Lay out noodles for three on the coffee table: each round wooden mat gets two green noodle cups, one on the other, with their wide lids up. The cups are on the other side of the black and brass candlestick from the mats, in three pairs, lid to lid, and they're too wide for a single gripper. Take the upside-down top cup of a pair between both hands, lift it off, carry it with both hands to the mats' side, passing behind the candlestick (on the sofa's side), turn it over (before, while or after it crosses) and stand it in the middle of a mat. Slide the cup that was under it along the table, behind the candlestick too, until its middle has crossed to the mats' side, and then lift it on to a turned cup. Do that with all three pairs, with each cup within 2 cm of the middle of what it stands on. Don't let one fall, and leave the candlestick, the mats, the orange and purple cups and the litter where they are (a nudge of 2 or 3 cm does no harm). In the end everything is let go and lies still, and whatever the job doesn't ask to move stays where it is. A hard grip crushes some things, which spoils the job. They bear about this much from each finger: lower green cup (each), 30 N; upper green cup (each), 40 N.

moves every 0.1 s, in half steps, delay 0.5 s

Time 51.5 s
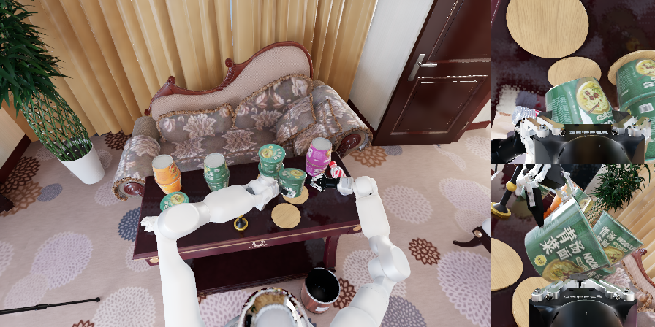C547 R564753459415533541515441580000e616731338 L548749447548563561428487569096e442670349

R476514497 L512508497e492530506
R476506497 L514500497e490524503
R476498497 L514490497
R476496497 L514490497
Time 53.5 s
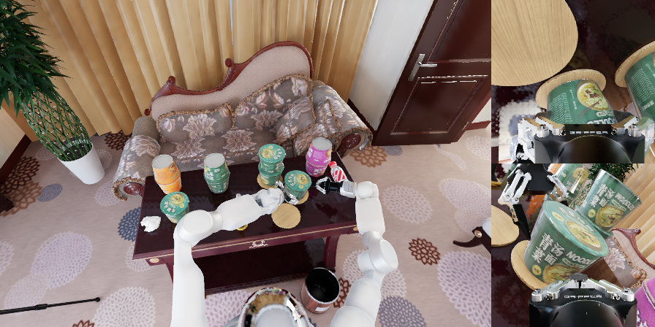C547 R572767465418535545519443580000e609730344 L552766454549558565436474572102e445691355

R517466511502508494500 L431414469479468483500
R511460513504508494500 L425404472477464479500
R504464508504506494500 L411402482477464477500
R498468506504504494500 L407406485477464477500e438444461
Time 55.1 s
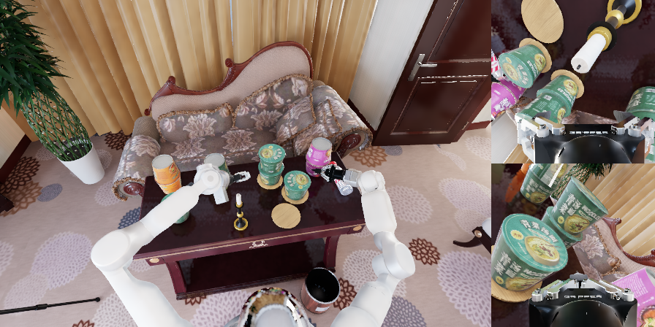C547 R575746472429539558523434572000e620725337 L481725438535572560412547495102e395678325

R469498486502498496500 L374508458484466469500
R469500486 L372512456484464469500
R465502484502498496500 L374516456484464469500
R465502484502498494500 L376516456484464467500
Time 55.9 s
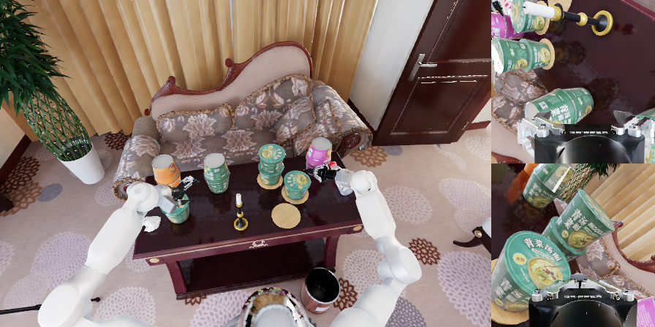C547 R565743468431541560519431570000e623726333 L431727422539570560456571446102e375689291

R461502480502498496500 L405554475480462467500
R465504480 L417562484480464467500
R467502482500496496500 L442570497481468471500
R473504485 L456572508483470475500
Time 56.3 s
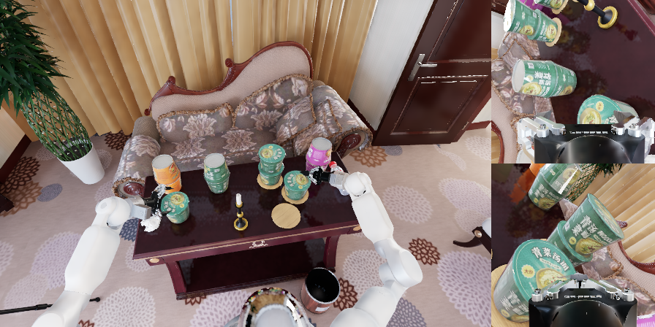C547 R558744465432543559516430569000e624728332 L407732414540567562490571430102e371695278

R479504489 L476564509485478481500
R480502491502500498500 L484552509487484485500
R490504494 L492526508494492492500
R496502496 L494512502
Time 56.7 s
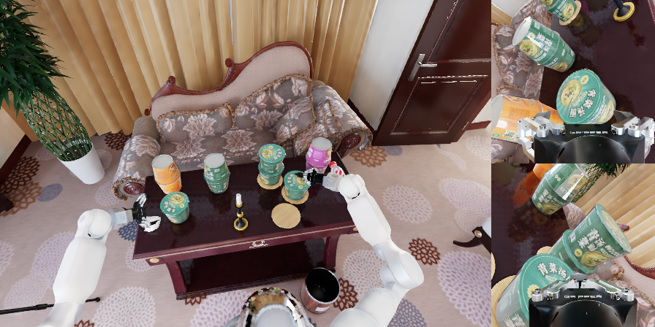C547 R551744462432544559514429569000e624728330 L391744411539566564528557423102e371698274

L500502500
hold
hold
R496502498 L509522510494496496500
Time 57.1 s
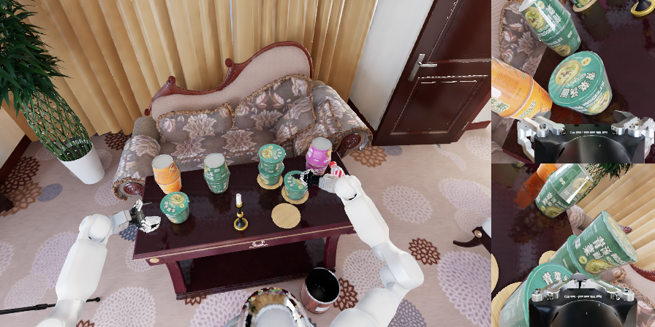C547 R548745460432544559513428568000e625729330 L388752413539567563539549422102e371698275

R490502494 L519542521489492489500
R485502489 L524566531483488485500
R485502489502498498500 L518578537479484483500
R483502487 L524560535485490489500
R479504487 L528534531492494498500
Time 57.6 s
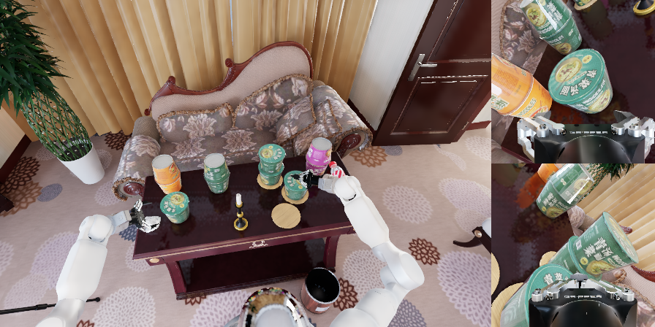C547 R548745460432544559513428568000e625729330 L389753414539567563541548423102e371698278

R477506485 L537510524498498500500
R477508485 L543504516498504498500
R479508485 L553500513500506498500
R481508485 L561500513500508500500
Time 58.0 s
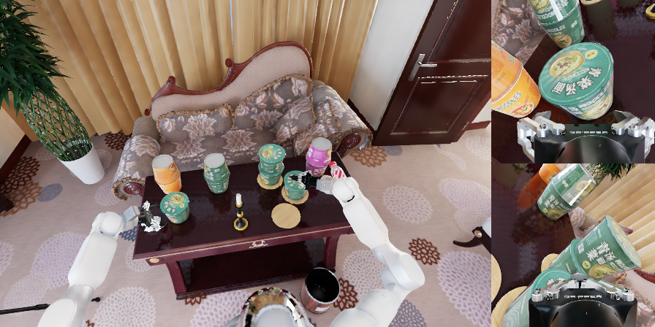C547 R545745458432544559512427568000e625729329 L395766420542570558552534421102e373698287

R479508485502500498500 L579500514500510500500
R475510483 L591498515500512500500
R473514481502498496500 L597498513500514500500
R475516481 L598498511500516500500
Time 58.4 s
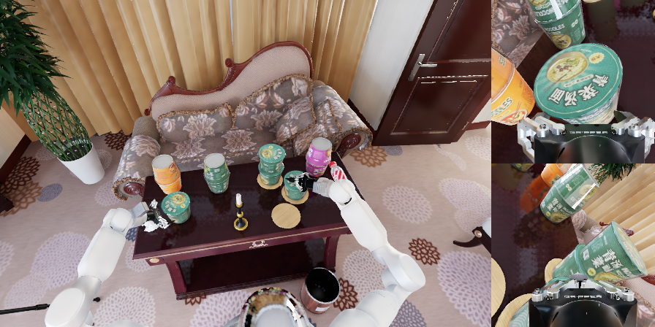C547 R541746456432544559512427568000e626730328 L402768424542570557552533421102e374697293

R477516483 L596498511500516498500
R479518485 L593500513500514498500
R481520485502500498500 L595500515500514500500e522486547
R481522487 L601498515500514500500e525484551
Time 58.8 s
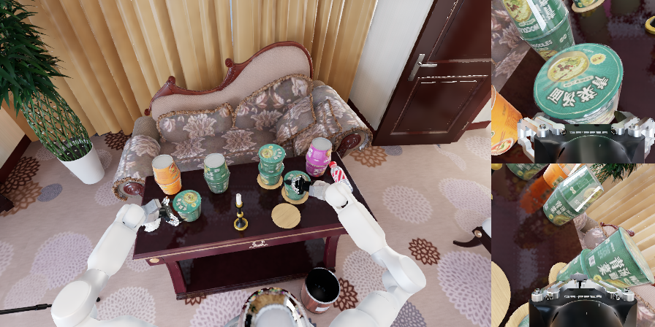C547 R536748453433544560511426567000e626731327 L418768427546571554546533417102e376697298

R481524485 L601496521500516500500
R483524487500500498500 L601498525500516500500
R485524489 L597500531500514500500
R485524489502500498500 L592498533500512500500
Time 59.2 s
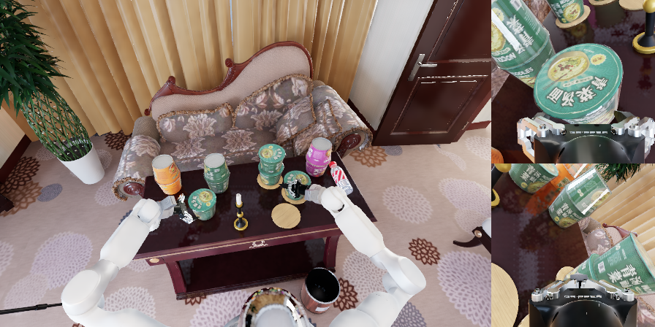C547 R533751450434544560510425566000e626732326 L436768430552570549538532413102e380696307

R486524491 L588498534500510500500
R487524489 L584498532502510500500
R490522494500500498500 L583498528500512500500
R490522496 L583498526500512500500
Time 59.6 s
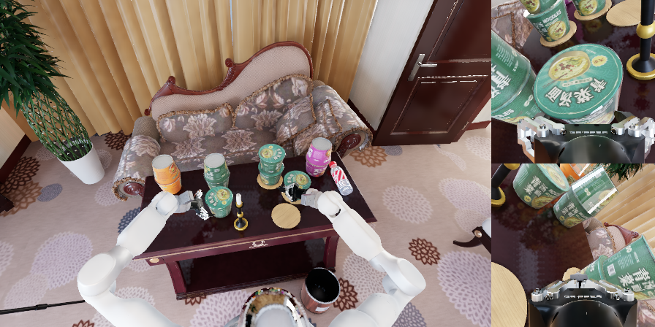C547 R530755448434545561510425565000e626733325 L456768434556570543528532410102e386694318

R490524496e492518498 L587496526500512500500
R492526498e492520498 L589498526500512500500
R494524498500500500500 L585498526500512500500
R496520500 L579498528500510500500
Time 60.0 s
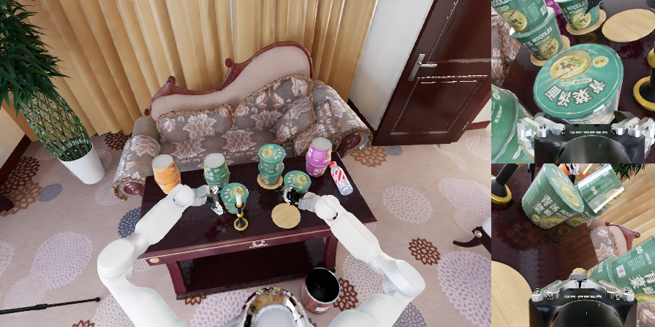C547 R528760447435545562509424564000e626735324 L476768441560570538520533408102e397695331

R496514500 L559498523500506500500
R494514498 L543498518500504500500
R496508500 L518498509
R496504500 L506498504
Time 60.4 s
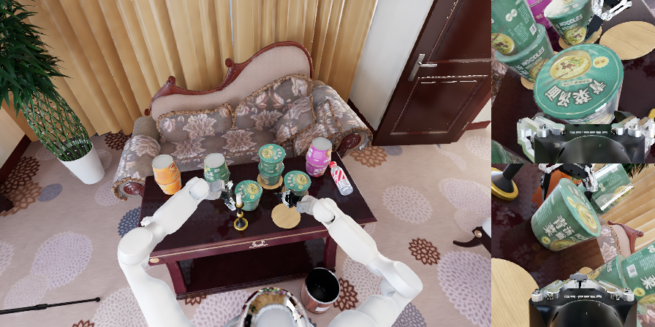C547 R528765447436545562509424564000e625737324 L494768446563571532512533406102e408695340

hold
hold
hold
hold
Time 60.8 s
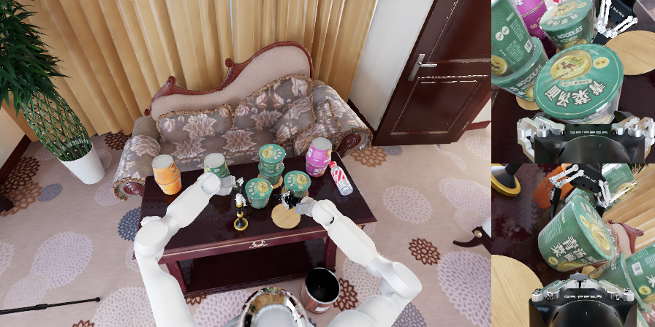C547 R527767447436545562509424564000e625738324 L501768448564571531509533406102e415696345

hold
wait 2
R488500499
R476500501
R470498498 L510498497500502500491
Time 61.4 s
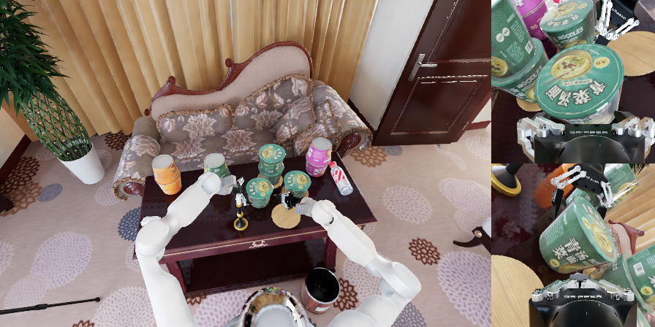C547 R527767447436545562509424564000e625739324 L501767449564571531509532406102e416696345

R470494497 L520498495500502500491
R474492495 L530496494500500500493
R466490490 L539496488
R469466488 L541470486496504498500
R469442486502494502500 L541444484492508498500
R491410482504490506500 L561414483494508496507
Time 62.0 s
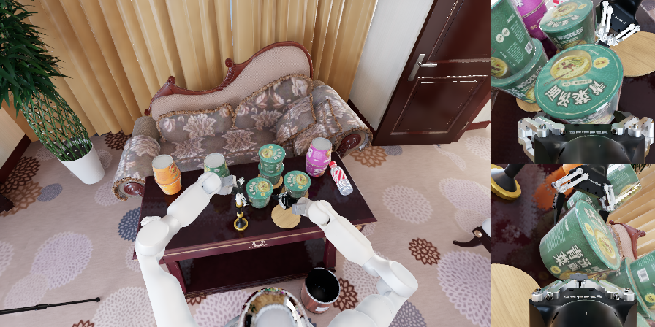C547 R524767447437546562509424565000e623739326 L501767449563571531510532406098e416696345

R515394475505488510500 L581400478498508496500
R536382468505486512500 L600388465500504492500
R542376464503484514500 L604378455501500488500
R561386487505486516500e523482477 L622386472503492482500
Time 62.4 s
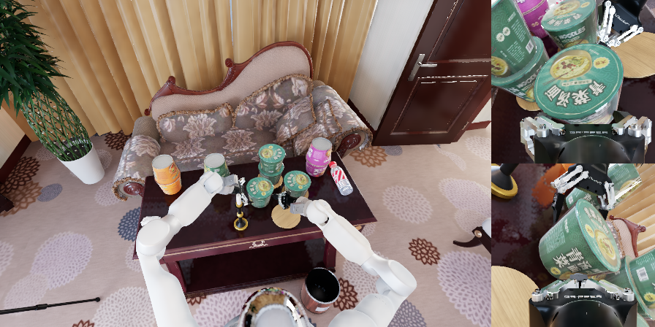C547 R523765447439547563509425565000e624738325 L502765448562573529511529405097e417693346

R574400512507490516500e511492489 L635398489505486480500
R588436532503494516500 L650426504505484480500
R594454545503496516500 L658438512505482480500e577492530
R588482550503496516500 L649464519505480482500e587498530
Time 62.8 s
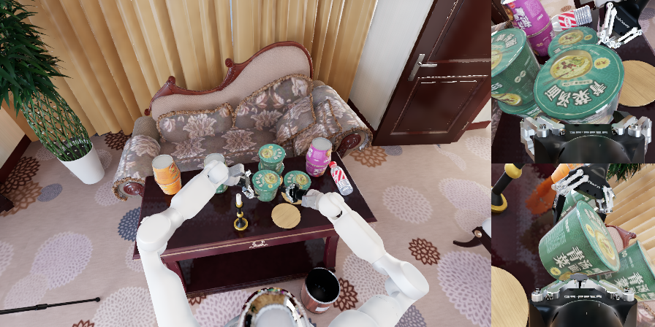C547 R535745444433543561511424565000e629732322 L513746445563572530514527405097e420687347

R574500552503496514500 L633484525507482488500
R538530542501496512500 L597514521504488490500
R510546533502496508500 L569530517502492492500
R483544513500494506500 L542532504500498494500
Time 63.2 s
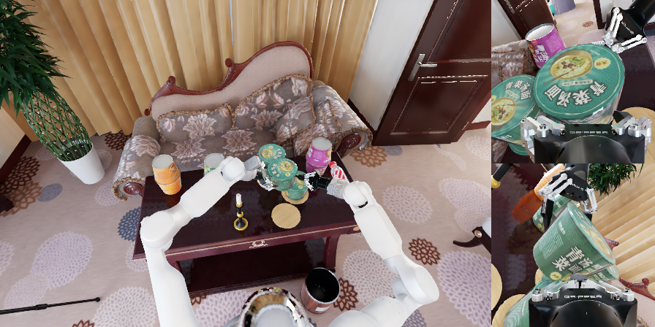C547 R556729452428533562517423561000e631730321 L536732449565563542533526409097e428685349

R474536499500494502500 L532522492
R468518492500494502500 L527504487502506496500e508492500
R468508490500494500500 L525494487502506496500e508486500
R468500490500494502500 L525486487
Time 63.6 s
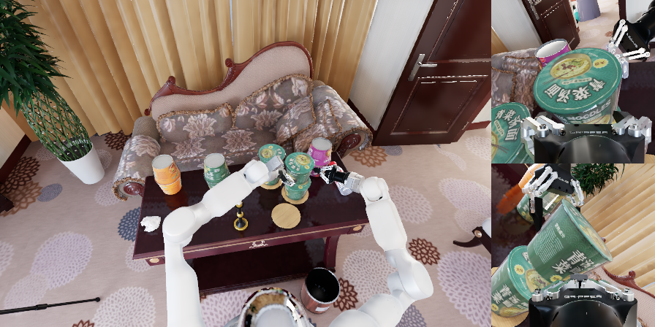C547 R572734462427526563524423559000e628731324 L552736456562559553546527416097e440688354

R468500490500492502500e492512506 L527486485
R470500491502492500500 L527486485
R470498491502494500500 L527486487
R470498491500494502500 L527486485
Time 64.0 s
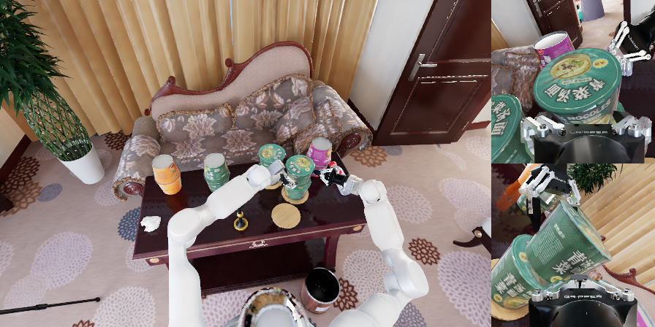C547 R572738463427526563525423559000e627732325 L552740457562558553547526416097e442690354

R470498491500494502500 L527486485
R470498491500492500500 L527486485
R470498491502492500500 L527484485
R470496491502494502500 L527484487
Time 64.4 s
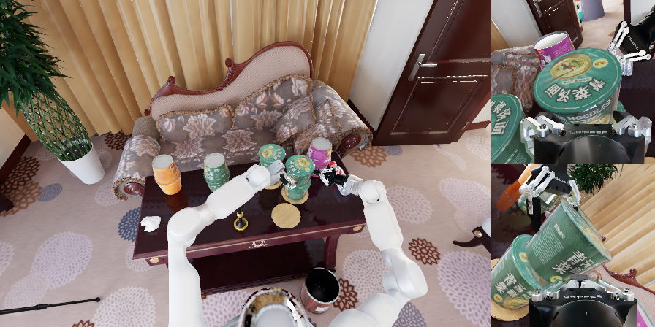C547 R572738463427526563524423559000e627733325 L552740457562558553547527416097e442689354

R468496490502494502500 L527486487
R469506488500494502500 L525496485
R469514488500492500500 L525504485
R478512491500492500500 L515504485
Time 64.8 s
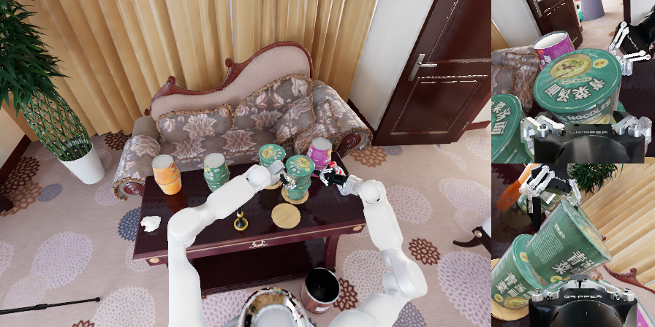C547 R572738463427526563524423559000e627733325 L552740457562558553547527416097e442689354

R488506495500492500500 L505498488
R496502500 L498496492502504498514
R506498504 L494498494500504500506
R521494511 L479496487500502502505e476482493
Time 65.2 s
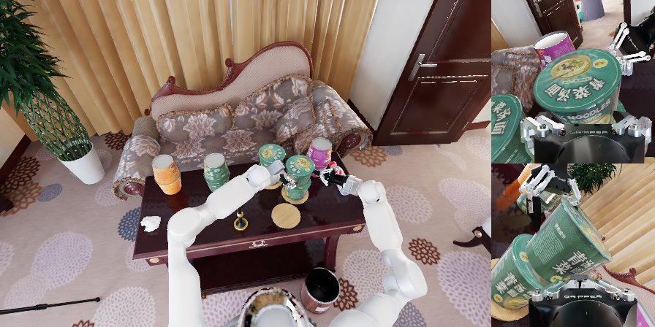C547 R572739463427526564525423559000e626734325 L552741457562558553547527416097e441690354

R533490516502502502500 L461492484
R531474528500506500500 L443476477498504502500
R520462535498508498500 L435468469494508504500
R508438544500508498500 L409452471496506504500
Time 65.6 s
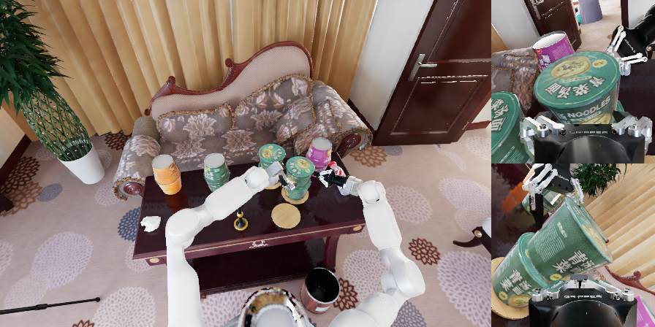C547 R572741463425526561522423560000e625733327 L552741455564557551545526415101e438689353

R502434548498508498500 L395448473496506504500
R484430545498506498500 L379454486498504502500e426452454
R468430538498504498500 L376454500500502498500e432458453
R444442529496502496500 L369462507
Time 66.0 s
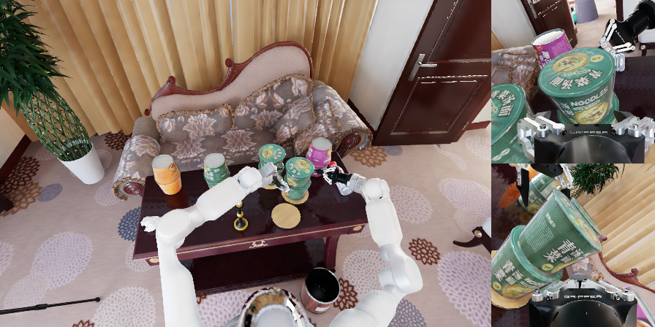C547 R577737467427527563523423560000e623731331 L542737451565559548543524413102e430685350

R429450522 L369466511500498498500
R409464515496496498500e460492536 L369466515502496496500
R399472513496496498500e454494536 L365468517502496496500
R387474510496494498500 L363472513502496498500
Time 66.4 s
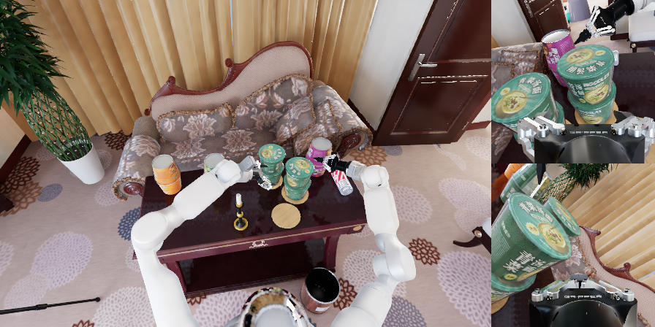C547 R574724476430529565525424560000e618725338 L520727447567560544539522411102e416678342

R384476506496494498500 L361474513504494498500
R376486504496494498500 L361480513502494496500
R370492501496494498500 L361486511502494496500
R366498499494494496500 L361494513502492498500
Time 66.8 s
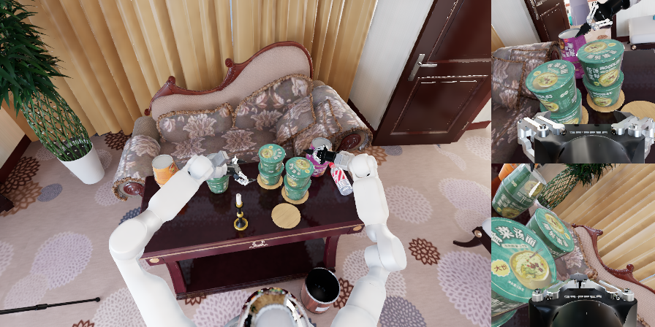C547 R555718481431534563522426564000e610722346 L491720449569558545540521411102e404676333

R364498499494494498500 L365500511500492498500
R364506499496494498500 L377516514498494496500
R368516499496494498500 L385534516498494498500
R372532500494494500500 L405554521496494498500
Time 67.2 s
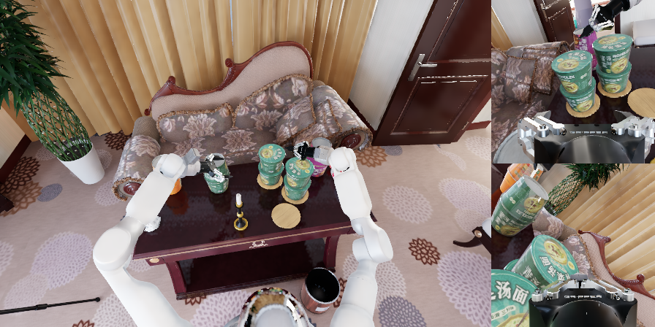C547 R531716482429537560519428567000e599720353 L465717451569555547543521412102e397678327

R376540502494496500500 L423558526494494498500
R396554505496496500500 L456562530494496498500
R412556506498496502500 L480558531
R440554507 L495548526498498498500
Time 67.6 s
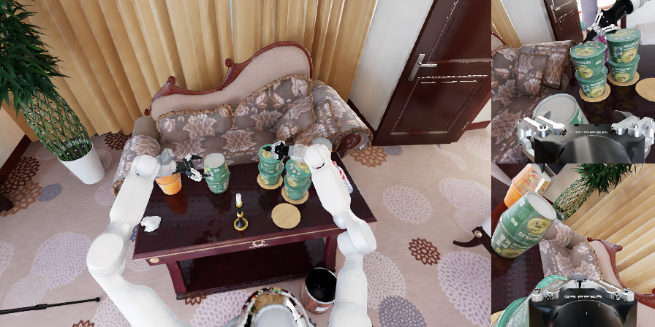C547 R507718481427540556515430570000e588719358 L445719453569553549546520413102e395681326

R454550504496498502500 L501536522
R478526503 L499518514
R496510502 L500506504
R504500502
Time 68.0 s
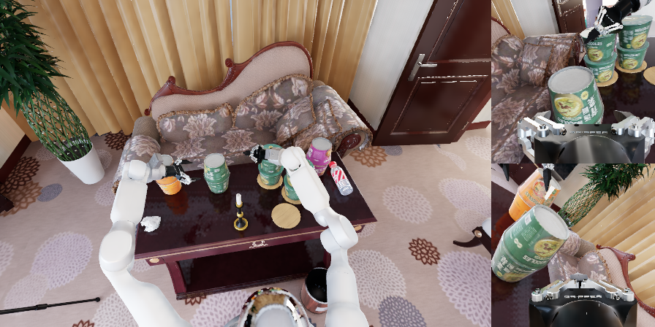C547 R484726482425541552513431572000e575720361 L435731458569554548548516414102e398687331

hold
R504498502
hold
hold
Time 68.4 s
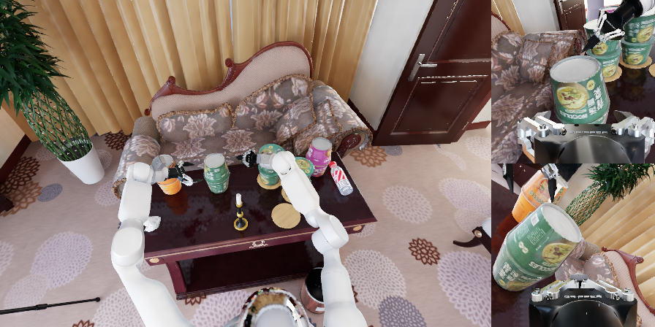C547 R478732482424541551512433573000e570722362 L435736460569554548548515414102e402691335

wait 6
R484516499 L513514511
R466530498 L527530521498502502500
R452548496500498502500 L543540528
R448552495500496504500 L543540530
R458538490 L535524526
R463518482 L531510522
R463502476 L529498517500500500491
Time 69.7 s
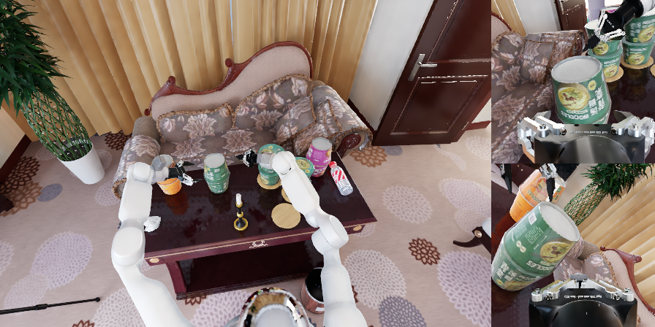C547 R476733483425540552514433573000e568722362 L438738462569554548548516414102e404692337

R461500474e504498500 L527498513500500500491
R463502476e504496500 L526500509500500500493
R461504474 L534500506
R461488472 L534486504
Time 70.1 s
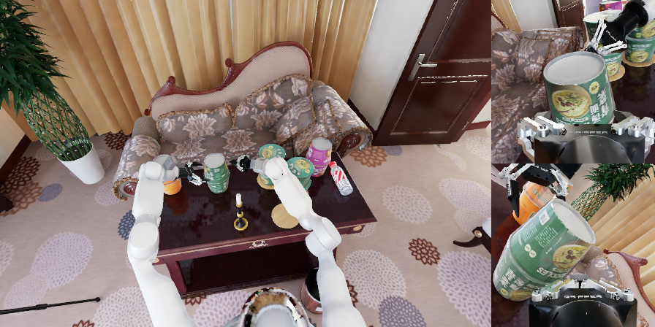C547 R469740482423539551515433573000e564725362 L446742467569555547547515413102e411695343

R461476470500492500500 L532472502
R463462472500492500500 L530456502500504496500
R463452472500492500500 L530446503
R463464472502492502500 L530458503
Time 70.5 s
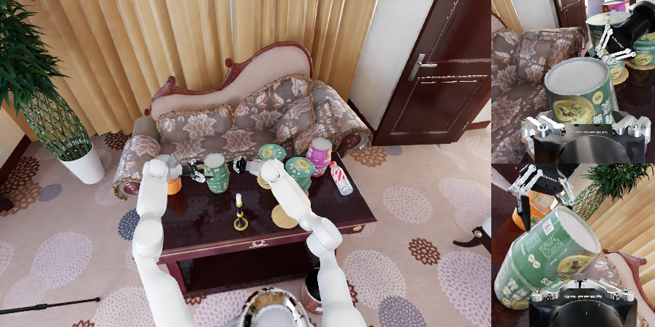C547 R466740480425539553516433572000e565725362 L448742469568555548549515414095e414694344

R463482472502490502500e500488502 L530476503
R463496472500490502500e498492502 L530488502
R463498474500490498500 L530488502
R463498474500490500500 L530488502
